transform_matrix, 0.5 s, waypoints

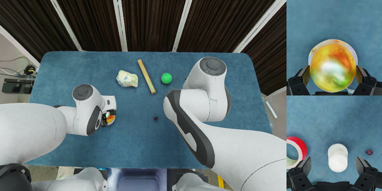R 381 -190 188, 2 -3 -100, -63 78 -3, 73. L 327 210 56, -1 0 -100, -96 -26 1, 73. Camera 141 -8 871, 36 2 -93, 6 -100 0
right matrix: -0.779 -0.626 0.018 0.381 -0.626 0.779 -0.028 -0.190 0.004 -0.033 -0.999 0.188; gripper: 0.073
left matrix: 0.262 -0.965 -0.014 0.327 -0.965 -0.262 0.000 0.210 -0.003 0.013 -1.000 0.056; gripper: 0.073

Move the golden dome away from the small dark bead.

right matrix: -0.930 -0.367 0.001 0.404 -0.367 0.930 -0.005 -0.165 0.001 -0.005 -1.000 0.141
left matrix: 0.243 -0.970 -0.002 0.325 -0.970 -0.243 0.006 0.222 -0.006 0.000 -1.000 0.036; gripper: 0.055
